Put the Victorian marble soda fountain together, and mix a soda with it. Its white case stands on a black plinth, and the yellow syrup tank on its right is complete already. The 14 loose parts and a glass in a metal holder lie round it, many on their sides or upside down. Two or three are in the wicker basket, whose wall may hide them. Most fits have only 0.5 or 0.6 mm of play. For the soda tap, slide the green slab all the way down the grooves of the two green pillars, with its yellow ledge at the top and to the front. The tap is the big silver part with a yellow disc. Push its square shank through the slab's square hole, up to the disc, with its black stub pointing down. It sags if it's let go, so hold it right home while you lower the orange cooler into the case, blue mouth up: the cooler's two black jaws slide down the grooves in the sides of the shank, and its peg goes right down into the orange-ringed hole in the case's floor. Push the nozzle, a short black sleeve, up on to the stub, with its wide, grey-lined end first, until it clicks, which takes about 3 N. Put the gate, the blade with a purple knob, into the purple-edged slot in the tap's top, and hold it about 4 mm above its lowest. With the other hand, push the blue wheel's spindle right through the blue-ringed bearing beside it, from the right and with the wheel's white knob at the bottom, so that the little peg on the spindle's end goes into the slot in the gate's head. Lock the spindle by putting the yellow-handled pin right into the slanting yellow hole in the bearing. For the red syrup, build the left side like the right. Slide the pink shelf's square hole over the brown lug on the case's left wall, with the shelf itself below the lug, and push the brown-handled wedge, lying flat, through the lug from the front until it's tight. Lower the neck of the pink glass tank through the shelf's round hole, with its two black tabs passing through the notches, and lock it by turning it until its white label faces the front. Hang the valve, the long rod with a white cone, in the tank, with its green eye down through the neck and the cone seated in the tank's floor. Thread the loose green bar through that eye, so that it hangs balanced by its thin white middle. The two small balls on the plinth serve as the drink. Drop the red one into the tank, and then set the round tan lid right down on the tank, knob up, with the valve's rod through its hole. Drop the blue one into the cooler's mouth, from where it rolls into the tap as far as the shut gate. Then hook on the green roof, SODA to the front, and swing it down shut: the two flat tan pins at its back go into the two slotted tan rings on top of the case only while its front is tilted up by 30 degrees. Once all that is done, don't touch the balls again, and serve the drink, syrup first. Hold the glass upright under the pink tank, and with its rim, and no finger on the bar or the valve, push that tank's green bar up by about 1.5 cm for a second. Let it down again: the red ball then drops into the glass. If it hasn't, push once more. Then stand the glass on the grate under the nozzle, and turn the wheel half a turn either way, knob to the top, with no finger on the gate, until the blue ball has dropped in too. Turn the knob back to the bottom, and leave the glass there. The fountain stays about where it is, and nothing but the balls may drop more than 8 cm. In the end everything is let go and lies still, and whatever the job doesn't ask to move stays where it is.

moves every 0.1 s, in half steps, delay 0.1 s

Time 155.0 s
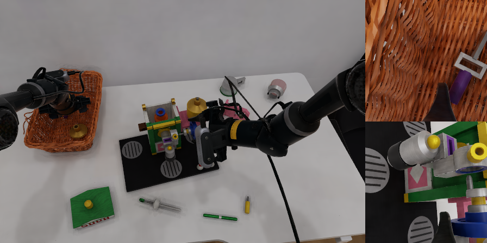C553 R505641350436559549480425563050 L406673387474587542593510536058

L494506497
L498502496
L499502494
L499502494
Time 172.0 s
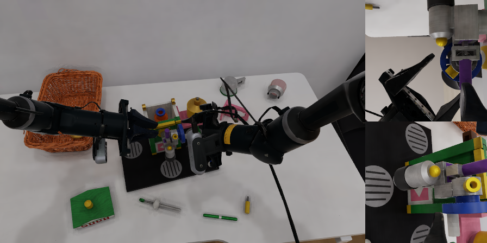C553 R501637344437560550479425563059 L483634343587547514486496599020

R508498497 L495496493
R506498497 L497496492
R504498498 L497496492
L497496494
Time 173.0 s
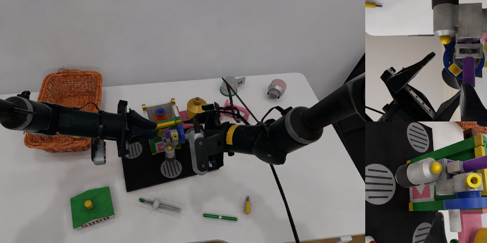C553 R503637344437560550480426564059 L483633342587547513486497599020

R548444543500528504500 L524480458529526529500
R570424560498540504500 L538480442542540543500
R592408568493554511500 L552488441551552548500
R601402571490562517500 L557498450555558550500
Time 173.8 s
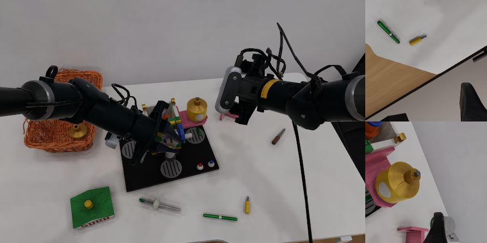C553 R527609362460554574525428565059 L499629327567574500544461581021

R573418554499536510500 L617554500554568538500
R552440538500524504500 L625564497552568538500
R528470521498514500500 L630576485552566538500
R513488509498506500500 L631584475550564537500
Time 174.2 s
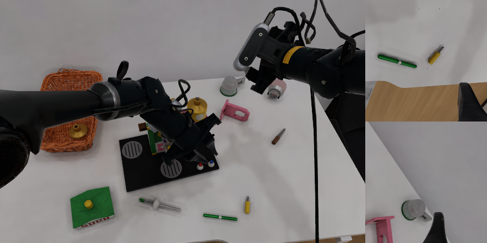C553 R538597371472551581542430558059 L517638325549587497579457543024

R506496505 L623592458548560539500
R502496504 L612598445548558543500
R502496504 L584600430547550551500
R500496504 L562598422549544555500
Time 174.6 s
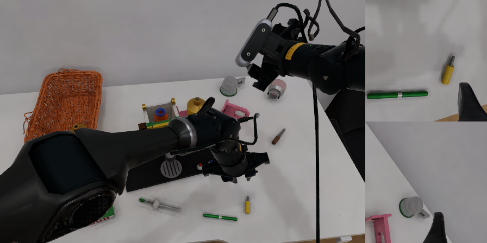C553 R539596371474552581543431558059 L536654317528596507596472502024

R500496502 L534572439542530545500
L516548459533520534500
L510520485520508516500
L510504501512504505500
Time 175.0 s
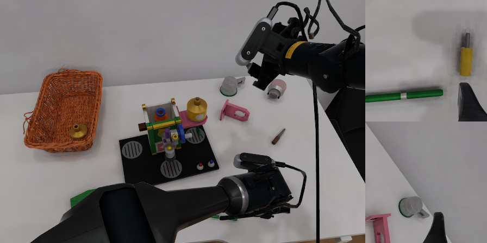C553 R539596371474552581543431558059 L540666305505597523598500481024

L511498507506502499500
L514498503
L512500501
L512502499
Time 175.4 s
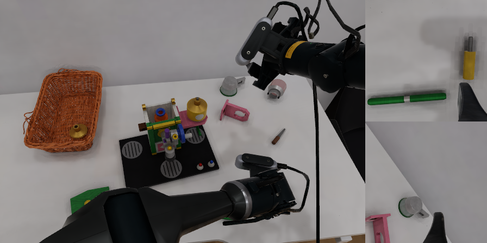C553 R539596372474552581543431558059 L540666306503597526598502480024

L512502499
L510502499
L508500497
L504498498
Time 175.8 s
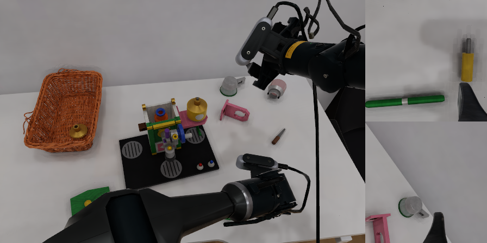C553 R539596372474552581543430558059 L540667306503596526598502480024

hold
hold
hold
hold
hold
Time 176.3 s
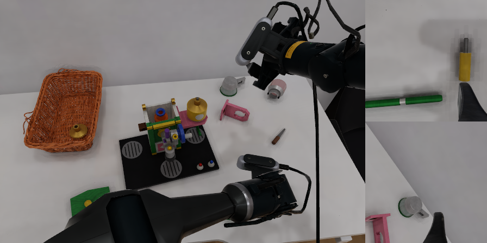C553 R539596372474552581542430558059 L541667306504596527598502480024

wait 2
L498506502
L498514504
L499526508500500500505
L497536510500500500505
L497540514
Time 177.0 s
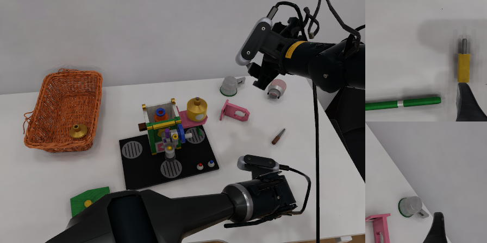C553 R539596372474552581542430558059 L541668306505596527598501479027

L499526514
L501518514
L503516514
L503518514
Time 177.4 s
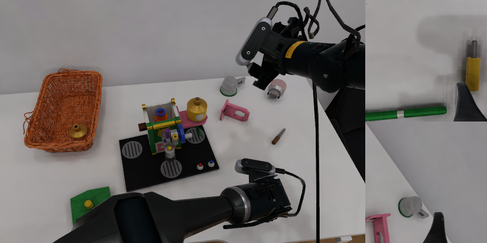C553 R539596372474552581542430558059 L541673307504596526598501479028

L501520514
L499518512
L499516512
L501514512
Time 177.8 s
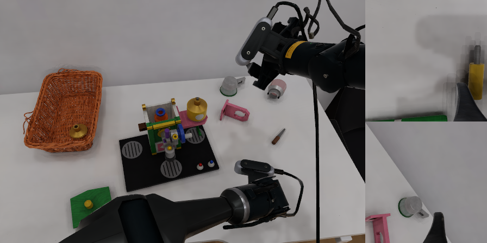C553 R539596372474552581542430558059 L541675307504596526598501480028

L501510510
L499506510
L497502508
L499502508
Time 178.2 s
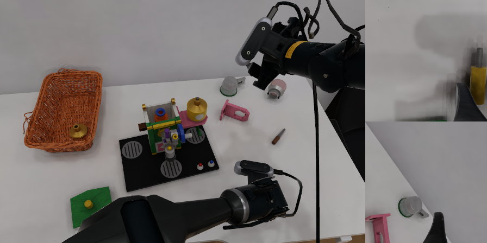C553 R539596372474552581542430558059 L541677308504596527598501480028

L497502508
L497502508
L497502506
L500502504
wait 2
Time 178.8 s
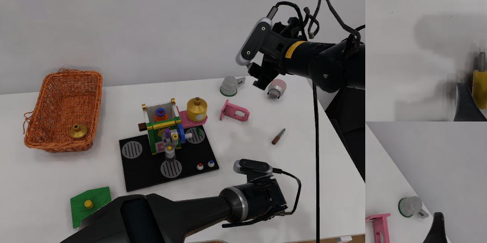C553 R539596372474552581542430558059 L541677309504596527598501480028

hold
hold
L500500500500500500471
L500500498500500500471
